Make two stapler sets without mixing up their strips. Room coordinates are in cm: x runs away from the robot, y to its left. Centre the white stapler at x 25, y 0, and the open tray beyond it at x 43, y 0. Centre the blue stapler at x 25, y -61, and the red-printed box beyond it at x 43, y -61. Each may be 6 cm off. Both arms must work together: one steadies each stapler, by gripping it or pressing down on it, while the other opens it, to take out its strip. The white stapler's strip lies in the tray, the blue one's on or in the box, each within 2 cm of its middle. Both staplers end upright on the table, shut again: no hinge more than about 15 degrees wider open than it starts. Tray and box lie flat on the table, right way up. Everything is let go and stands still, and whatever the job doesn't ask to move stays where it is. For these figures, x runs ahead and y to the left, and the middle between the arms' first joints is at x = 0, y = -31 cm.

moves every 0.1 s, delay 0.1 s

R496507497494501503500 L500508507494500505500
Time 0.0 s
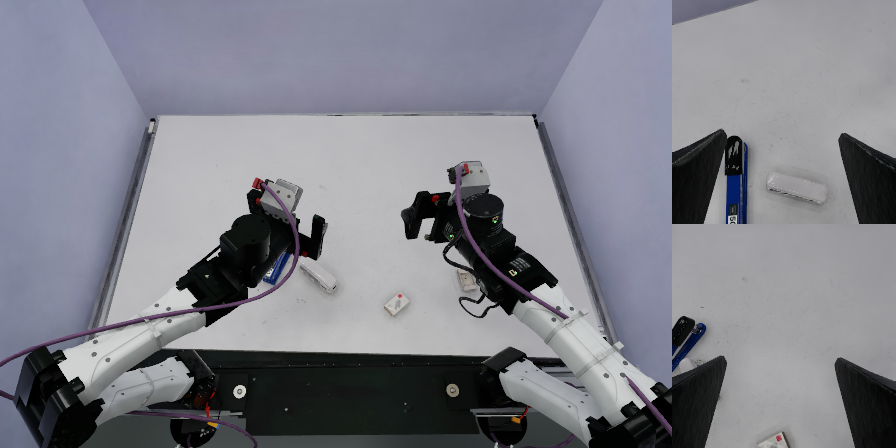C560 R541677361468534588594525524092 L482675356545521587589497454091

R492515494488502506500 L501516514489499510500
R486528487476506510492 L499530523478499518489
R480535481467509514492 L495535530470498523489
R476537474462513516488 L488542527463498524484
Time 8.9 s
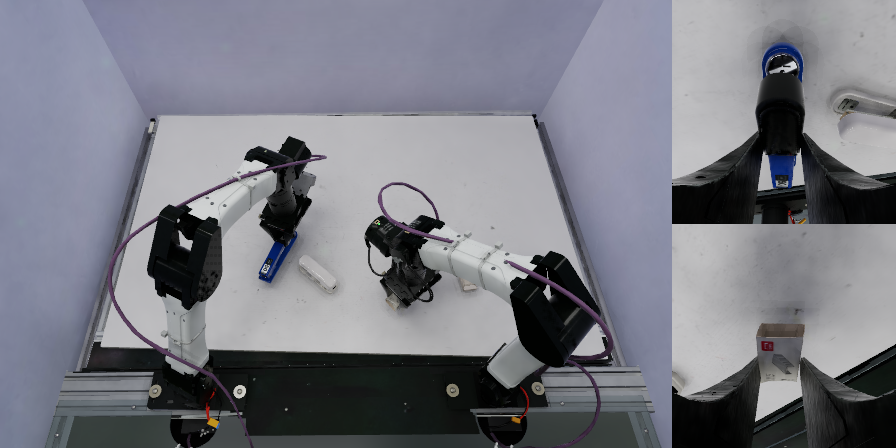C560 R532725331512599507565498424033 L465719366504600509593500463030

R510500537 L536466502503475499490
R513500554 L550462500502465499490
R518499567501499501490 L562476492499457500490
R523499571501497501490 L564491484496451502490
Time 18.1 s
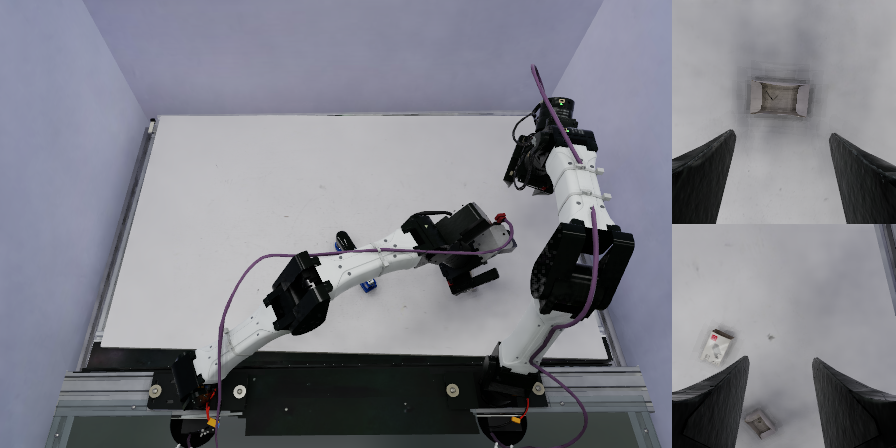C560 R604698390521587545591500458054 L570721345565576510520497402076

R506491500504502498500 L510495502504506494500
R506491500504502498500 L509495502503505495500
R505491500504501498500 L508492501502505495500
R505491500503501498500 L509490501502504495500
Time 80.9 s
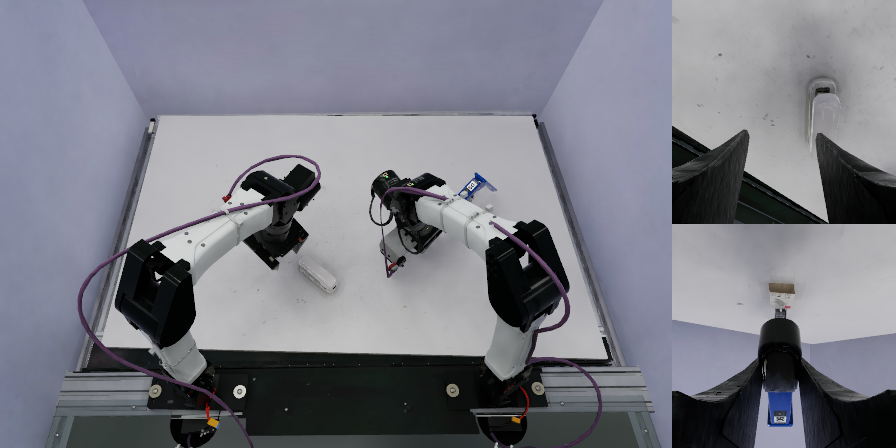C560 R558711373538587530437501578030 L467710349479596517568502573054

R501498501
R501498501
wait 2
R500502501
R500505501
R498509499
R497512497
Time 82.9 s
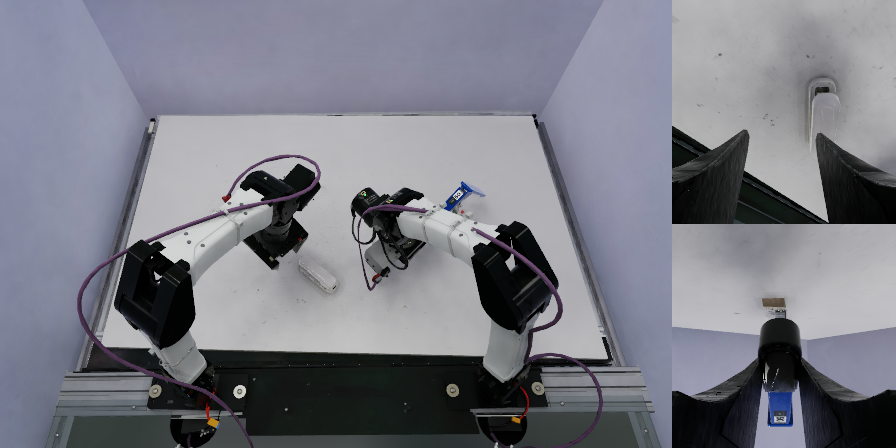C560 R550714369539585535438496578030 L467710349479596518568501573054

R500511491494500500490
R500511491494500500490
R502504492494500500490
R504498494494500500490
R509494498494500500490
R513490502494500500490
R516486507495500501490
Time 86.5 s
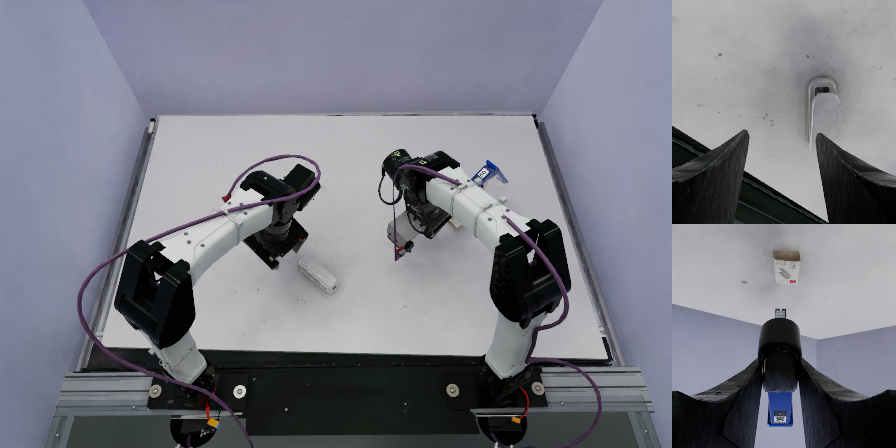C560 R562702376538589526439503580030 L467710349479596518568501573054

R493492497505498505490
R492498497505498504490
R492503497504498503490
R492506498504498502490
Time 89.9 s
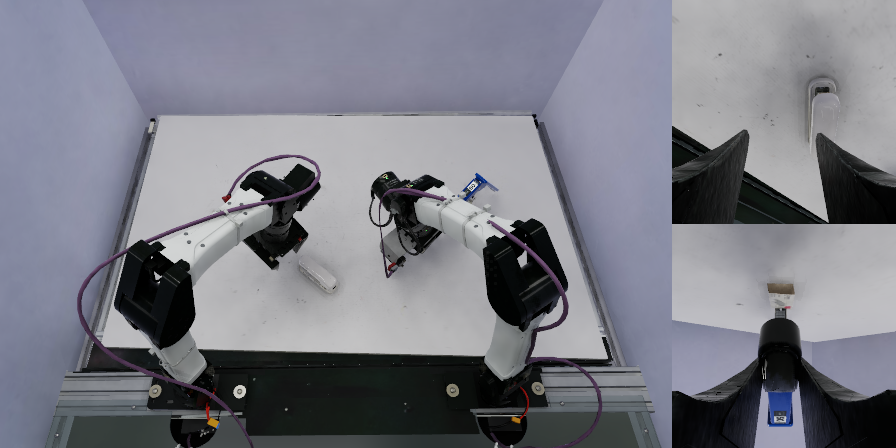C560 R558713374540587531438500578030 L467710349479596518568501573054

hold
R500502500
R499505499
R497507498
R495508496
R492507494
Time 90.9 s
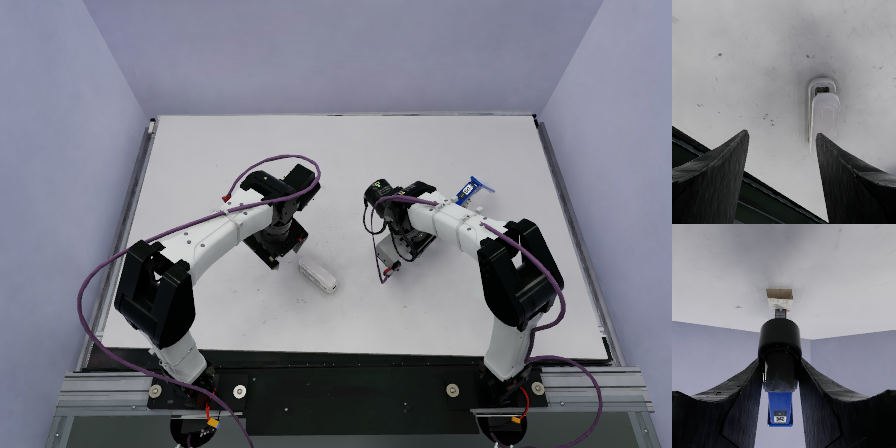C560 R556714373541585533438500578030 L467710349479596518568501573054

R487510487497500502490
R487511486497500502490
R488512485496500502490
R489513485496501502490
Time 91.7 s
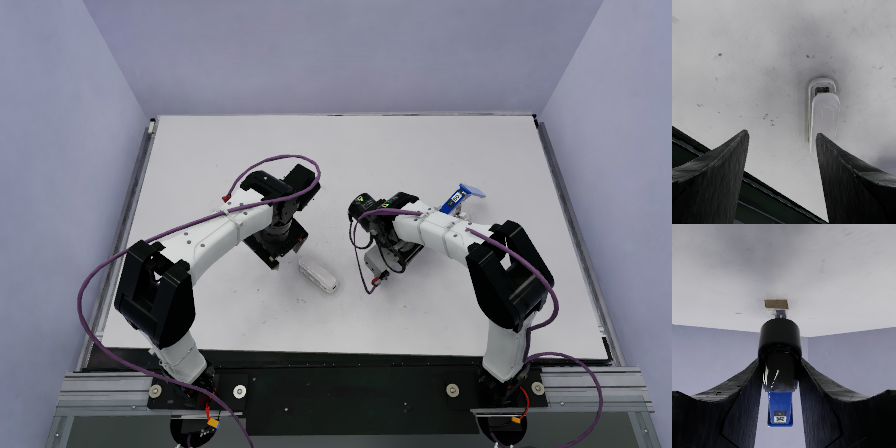C560 R549716369542583536437498578030 L467710349479596518568501573054

R497509492494500503490
R497509491494500503490
R497509491494500503490
R497509492494500503490
R498509492494500503490
R498509492494500503490
R498509492494500503490
R498509492494500503490
R498509492494500503490
R498509492494500503490
R498509492494500503490
R498509492494500503490
R498508493495500502490
R498508493495500502490
R499507493495500502490
R499507493495500502490
R499507493495500502490
R499507493495500502490
R499507494495501502490
R499507494495501502490
R499507494495501502490
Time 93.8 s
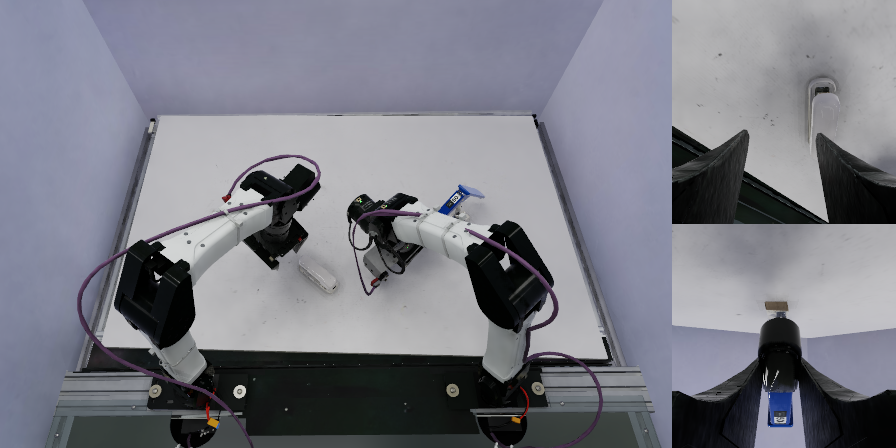C560 R549716368542584536437498578030 L467710349479596518568501573054

R500506495495501502490
R500506495496501502490
R501505495496501501490
R501505496496501501490
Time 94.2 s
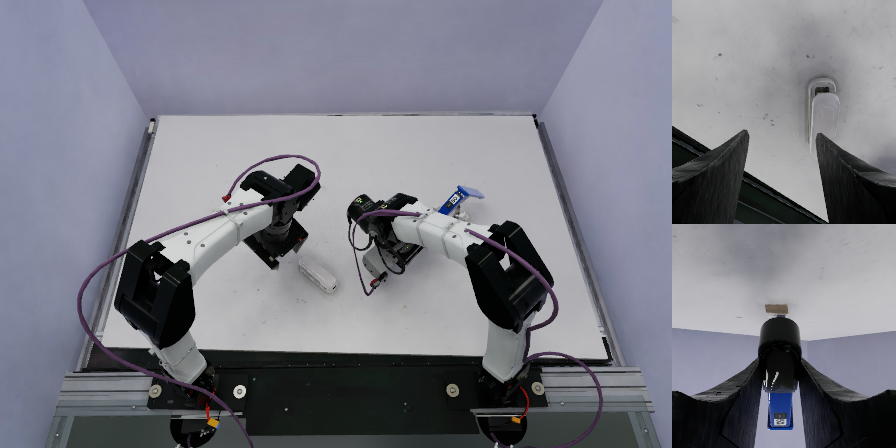C560 R549717368541584535437498578030 L467710349479596518568501573054

R501504496497501501490
R502504496497501500490
R502504496497501500490
R502503497
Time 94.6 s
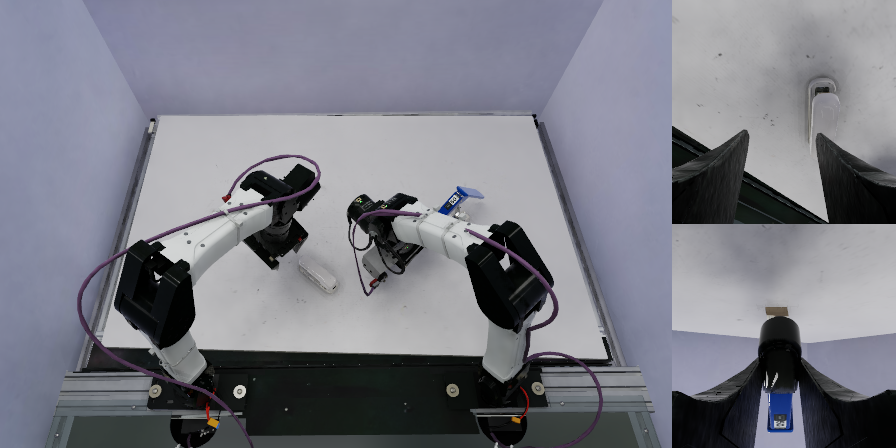C560 R548717368540585534437498578030 L467710349479596518568501573054

R503503497
R503503497
R503502497
R503502498
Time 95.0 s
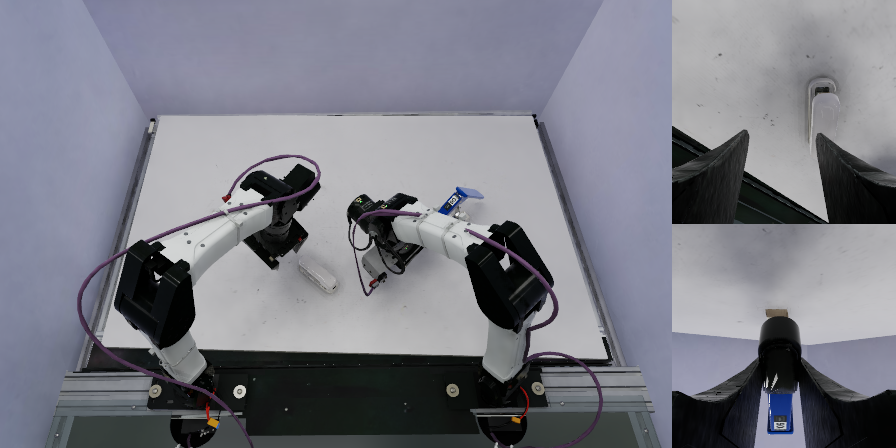C560 R548717367539585534437498578030 L467710349479596518568501573054

R503502498
R503502498
R503502498
R504502498
R506497500
R509492502
R512488505
R513484509
R517481514
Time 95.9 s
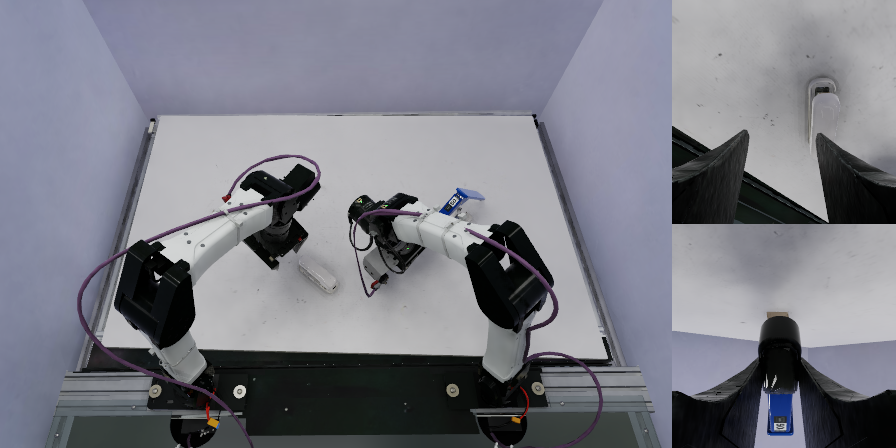C560 R549718366540586531437501578030 L467710349479596518568501573054

R517478519
R517476522504499501490
R517473524506498501490
R515467524507498501490
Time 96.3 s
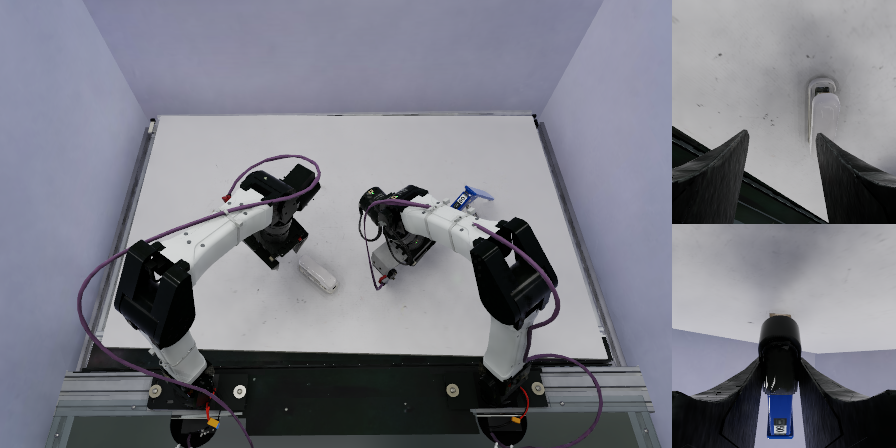C560 R555718368541588526439505579030 L467710349479596518568501573054

R514462524508498500490
R510454524507498502490
R509448523507498503490
R509444522507498504490
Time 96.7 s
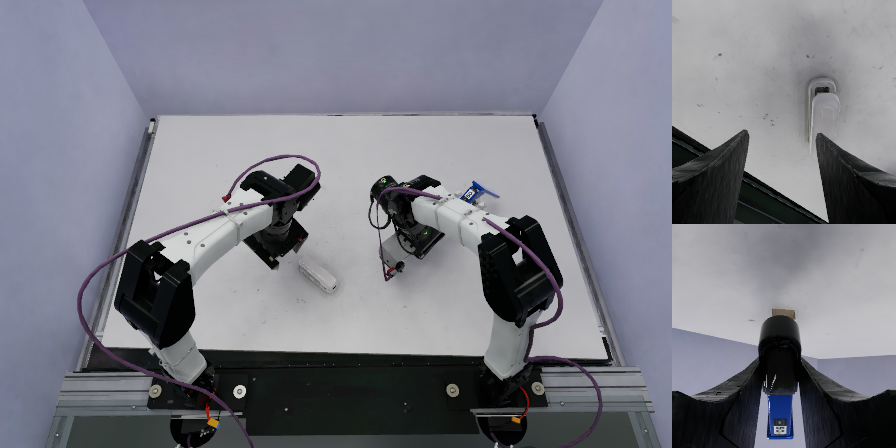C560 R558715371538590521439507579030 L467710349479596518568501573054

R510443521507497504490
R509451517508497501490
R508457515509497499490
R507463513511498497490
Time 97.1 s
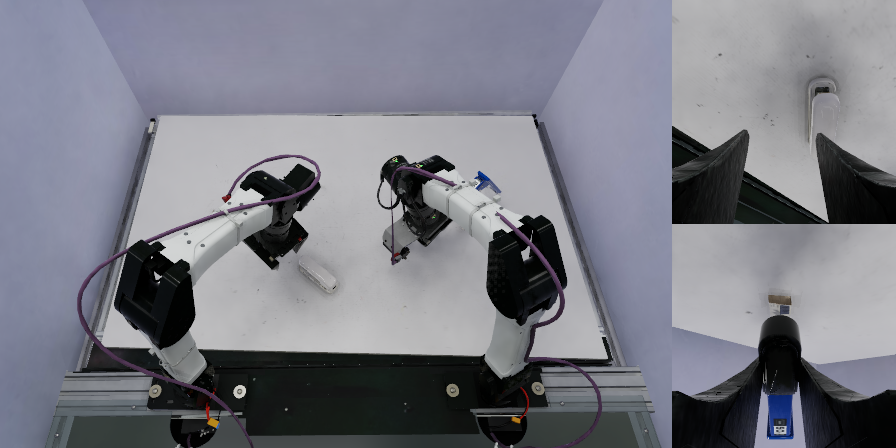C560 R559709373532593517439506579030 L467710349479596518568501573054

R506465514512498497490
R506465517514498497490
R505464518514498497490
R506464518514499497490
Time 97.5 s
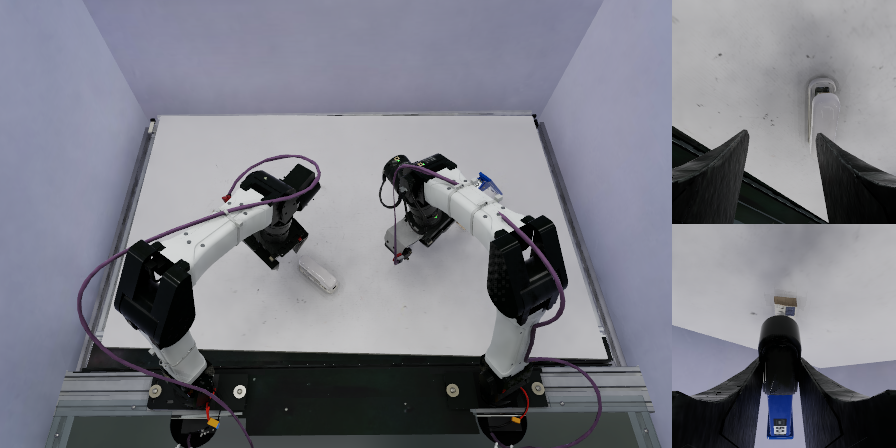C560 R560709372532594514439509579030 L467710349479596518568501573054

R506464518515499497490
R505464518515499497490
R505464519515499497490
R505464519515499497490
R505464519515499497490
R505464519515499497490
R505464519515499497490
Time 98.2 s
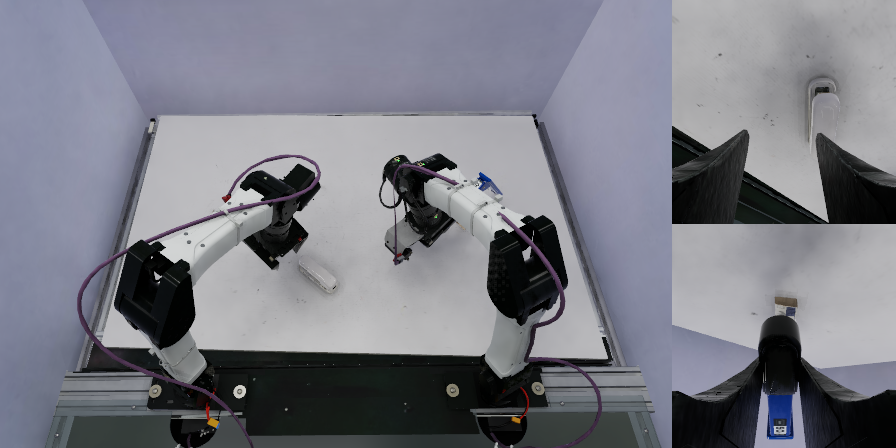C560 R560709372532594514439509578030 L467710349479596518568501573054

R506466518514499497490
R508473514512499496490
R509484510508500495490
R508494508505500494490
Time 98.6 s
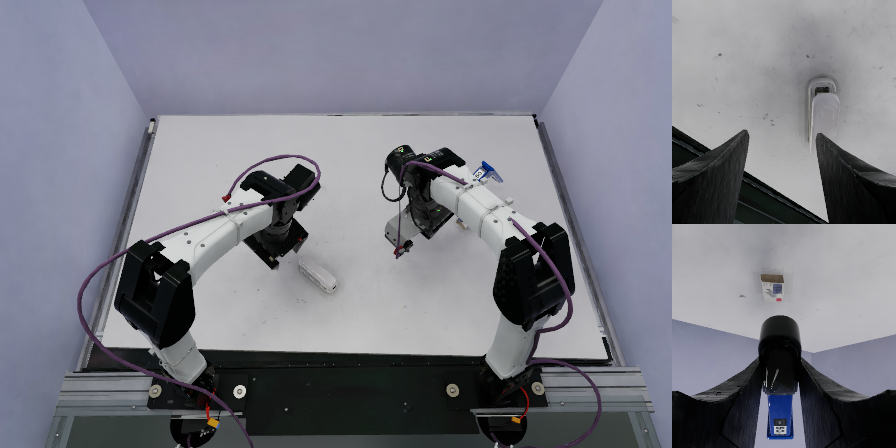C560 R559702374529593523438500578030 L467710349479596518568501573054

R507497508504500494490
R507497508504500494490
R508497508504501494490
R508497508504501494490
R508497508504501494490
R508497508504501494490
R508497508504501494490
R507498507504500495490
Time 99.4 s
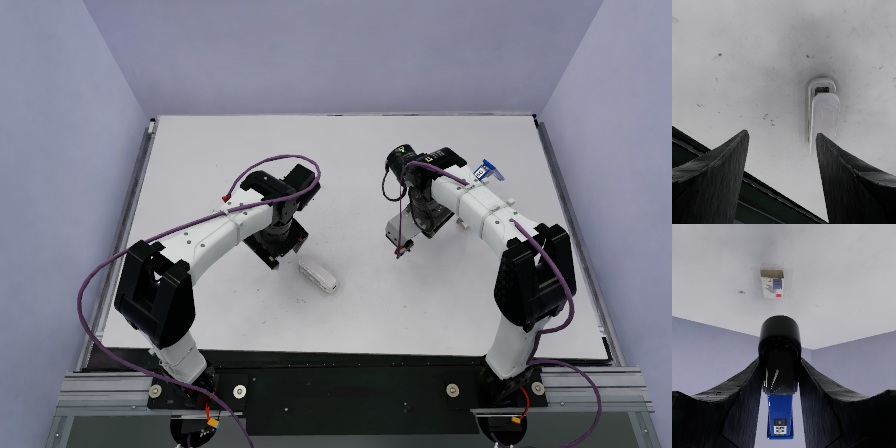C560 R559701375530592524438500578030 L467710349479596518568501573054

R505499506503500496490
R503501504
R501502502
R501502501
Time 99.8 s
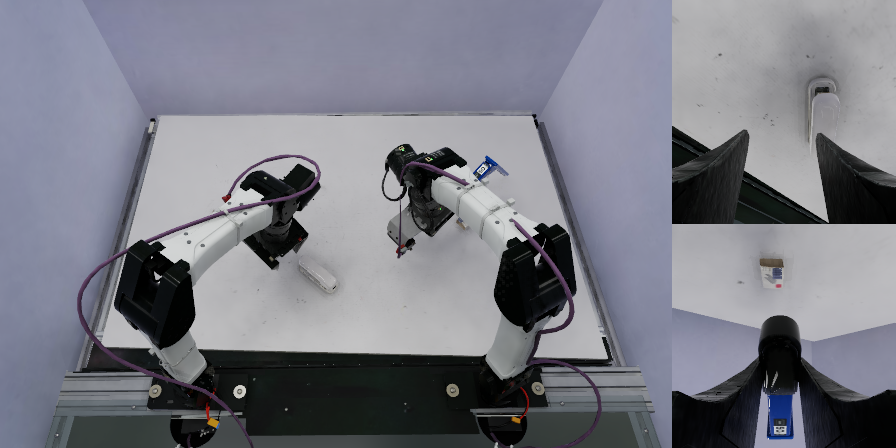C560 R561700376533591526438500578030 L467710349479596518568501573054

R501503501
R501503501
R501503501
R501503501
R501503501
R501503501
R501503501
R501503501
R501503500
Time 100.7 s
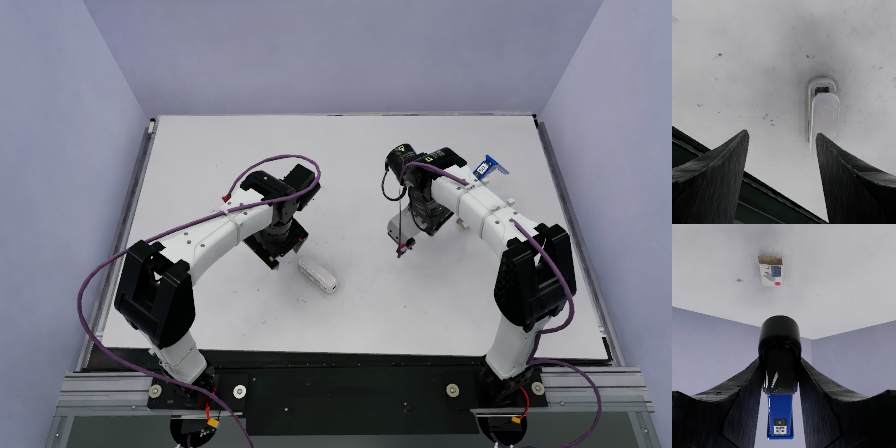C560 R561700376533590527438499578030 L467710349479596518568501573054

R501504499
R500504499
R501504499
R504496496501503506490
R507489493503507512490
R509479489507511520490
R509469484510513528490
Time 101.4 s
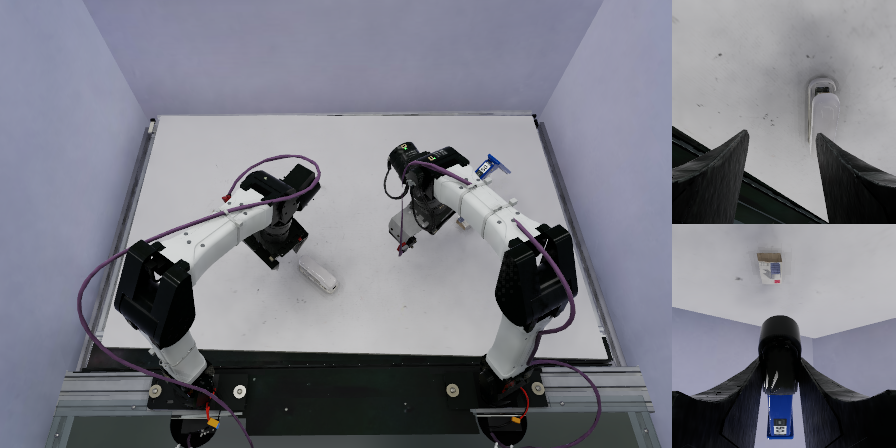C560 R562698377532591528440497580030 L467710349479596518568501573054

R506465480512514532490
R501466479512514535490
R496471479510512536490
R493475479509511537490
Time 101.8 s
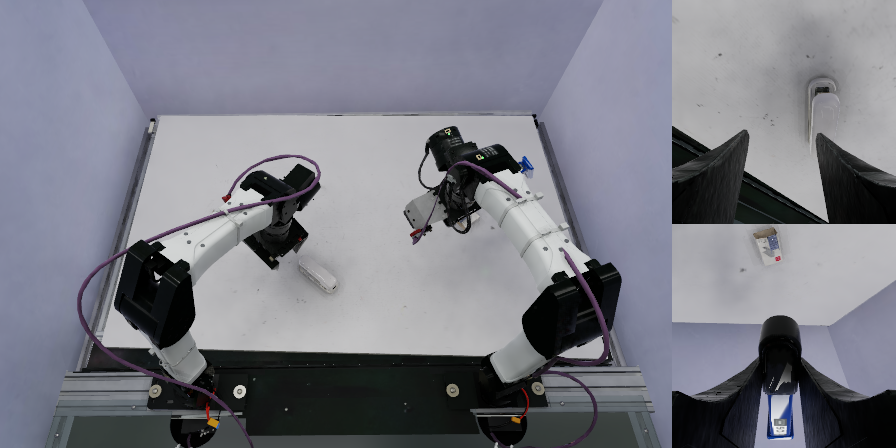C560 R569685372514592537456472585030 L467710349479596518568501573054

R490476479509510538490
R487476479510509539490
R483476480510507540490
R480477481510506541490
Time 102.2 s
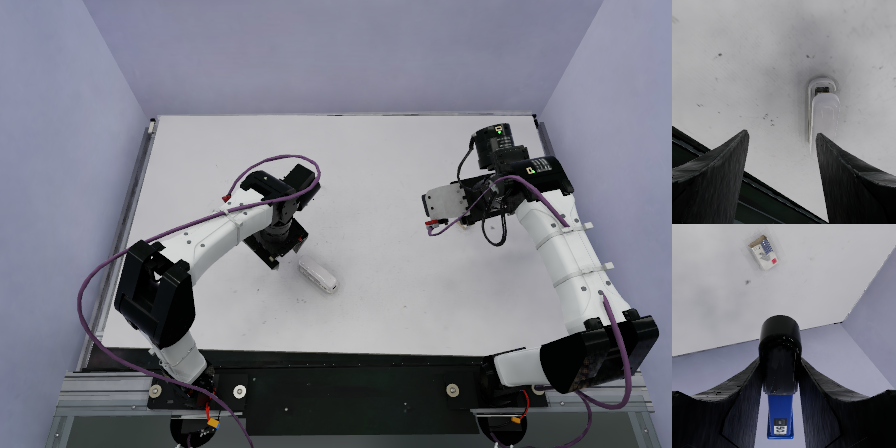C560 R572677364494588546479454586030 L467710349479596518568501573054

R476480485508505542490
R473483487507504543490
R470489492504502544490
R468492495502501545490
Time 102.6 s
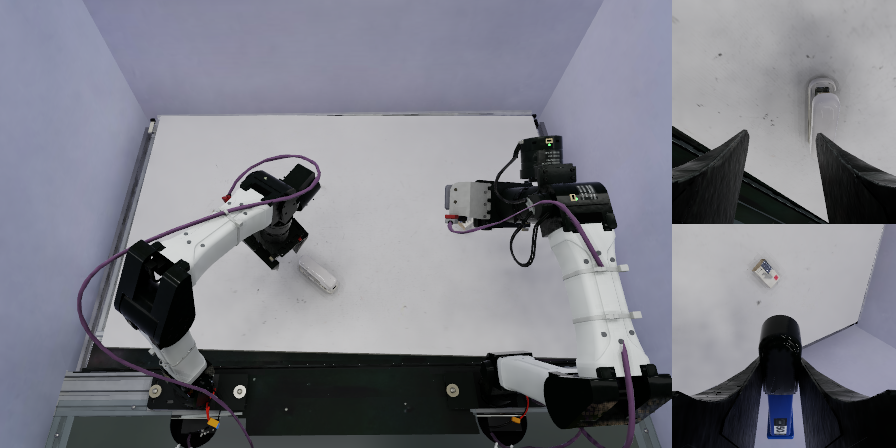C560 R574672357475580554507446584030 L467710349479596518568501573054

R467496499500500545490
R467498502498499545490
R468499504497499545490
R469498505496499545490
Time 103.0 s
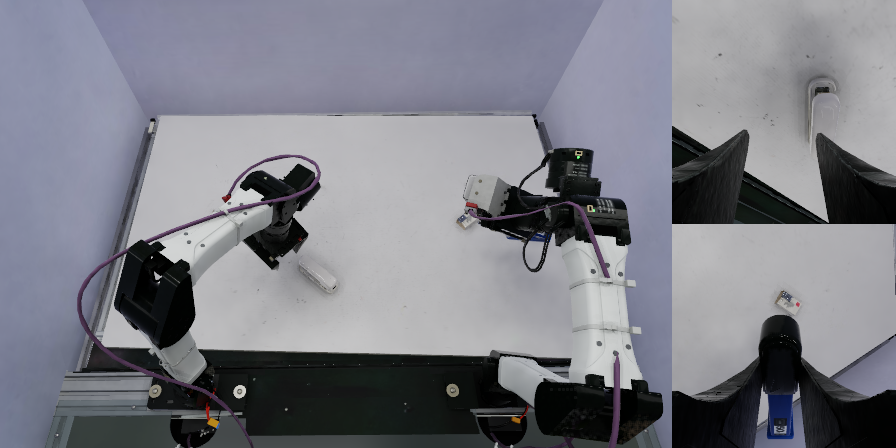C560 R573674354457572554533457584030 L467710349479596518568501573054

R471498506496499546490
R473498507495498546490
R475499507495498545490
R476497507496498544490
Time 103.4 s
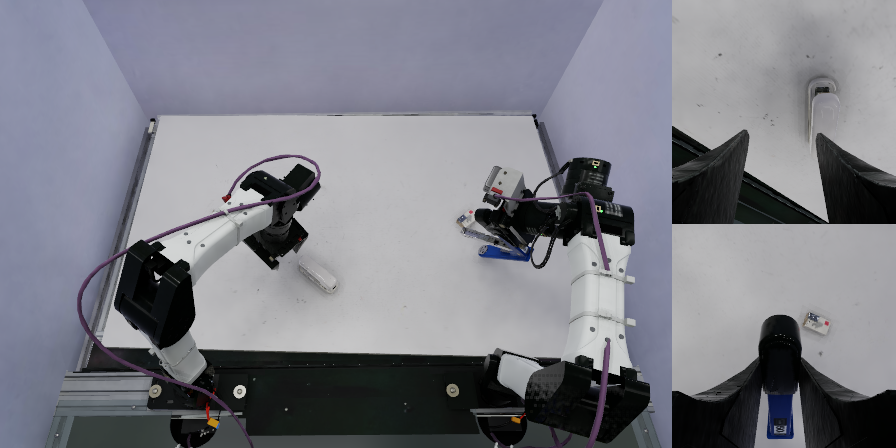C560 R572679354440560553554481582030 L467710349479596518568501573054

R476502505499496537490
R477505504502495530490
R477508504503494521490
R478511504502494515490
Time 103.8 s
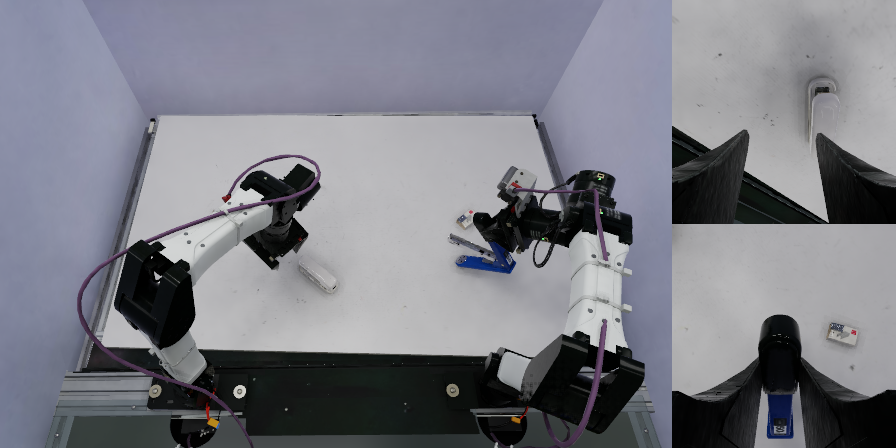C560 R572685355433551553560495580030 L467710349479596518568501573054

R478514503497494507490
R478517502493493500490
R479522502489494494490
R483528501486497491490
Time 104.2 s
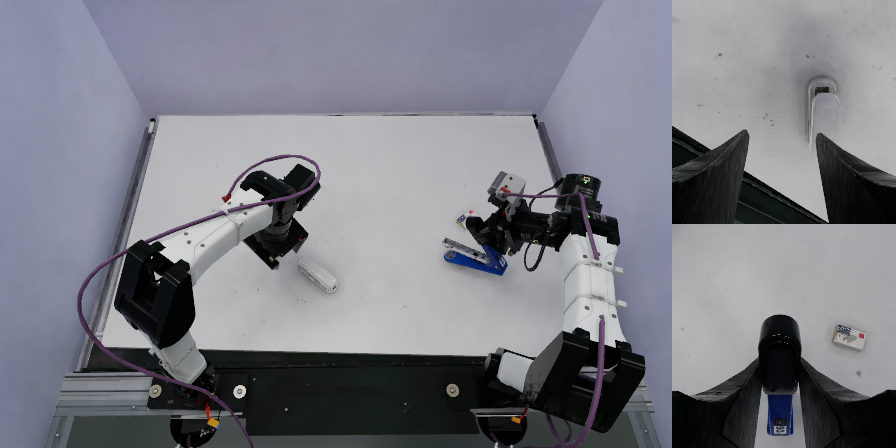C560 R569691356433555550557495582030 L467710349479596518568501573054

R487530501485499489490
R489530501486500489490
R490531501486500489490
R490531501486501489490
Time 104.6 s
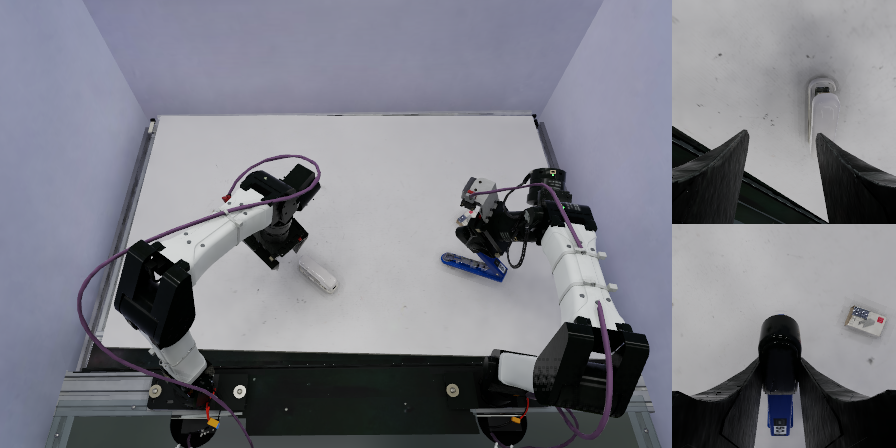C560 R568700356445573541555495583030 L467710349479596518568501573054

R491532501486501489490
R491532500486501490490
R491532500487501491490
R491531499488501491490
